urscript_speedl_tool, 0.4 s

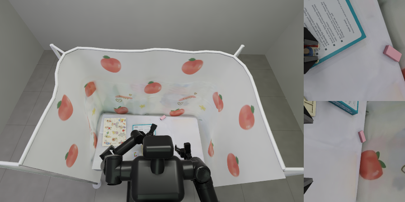R 266 1352 366, -13 59 80, 99 1 15, 86. L 23 1439 473, 20 88 43, 90 1 -44, 19. Camera 1499, 1 86 51, 100 -1 0

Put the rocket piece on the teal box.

speedl(in_tool([0.000, 0.000, 0.000, 0.00, 0.00, 0.00]), a=5) # right
rq_move(50) # right
speedl(in_tool([-0.021, -0.060, -0.053, 0.04, 0.01, -0.12]), a=5) # left
rq_move(207) # left
